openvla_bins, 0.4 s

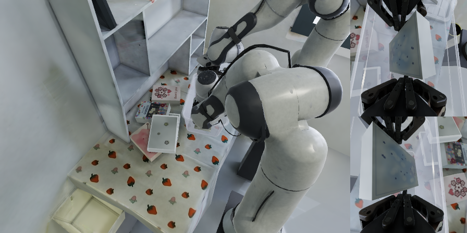R 164 -134 1208, -17 78 61, -96 -26 7, 0. L 157 -21 1114, 13 35 93, 97 14 -19, 0. Camera 989, 0 -60 -80

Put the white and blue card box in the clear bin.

131 132 133 129 129 127 0 130 133 133 128 129 128 0
